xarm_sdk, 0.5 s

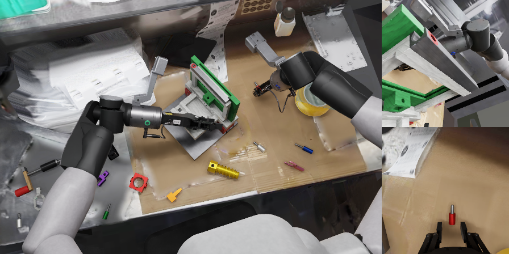R 471 -297 30, 25 5 -97, 18 -98 0, 30. L 383 -98 153, -36 -90 -23, -52 -1 85, 70. Camera 108 61 1099, 29 -10 -95, -34 -94 0
right.set_servo_cartesian([470.7, -296.7, 30.3, -179.7, -14.5, 10.5])
right.set_gripper_position(367)
left.set_servo_cartesian([383.0, -98.0, 152.6, 105.0, -28.1, -29.0])
left.set_gripper_position(850)

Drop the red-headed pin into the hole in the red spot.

right.set_servo_cartesian([476.0, -297.5, 20.0, -179.8, -14.7, 10.4])
right.set_gripper_position(360)
